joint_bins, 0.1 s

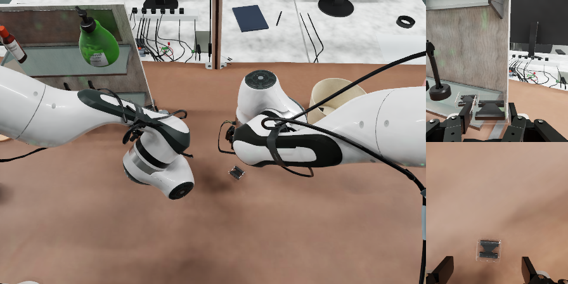R joints 55 25 -12 -112 6 137 74, 449 -101 107, 2 -1 -100, -57 -82 0, 88. L joints -4 39 -49 -124 113 87 -144, 567 225 178, 89 40 -23, 42 -91 0, 52. Camera 14 2 887, 53 0 -85, 2 -100 1

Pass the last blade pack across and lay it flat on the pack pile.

128 132 129 129 129 131 130 250 131 128 130 129 129 130 129 32
